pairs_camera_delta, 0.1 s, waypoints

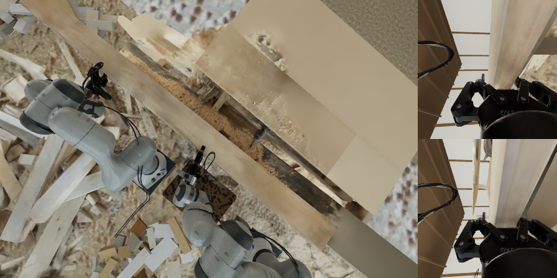R -28 50 1061, 41 -90 17, -1 18 98, 75. L -654 -442 1132, 32 -93 19, 0 20 98, 76. Camera 1094, 0 -14 -99

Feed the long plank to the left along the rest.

R: position x=+3 y=+4 z=-3 rotation rx=+0.4 ry=+0.2 rz=+0.1 grip=-1 | L: position x=+0 y=+1 z=-2 rotation rx=+0.5 ry=+0.1 rz=+0.0 grip=-1
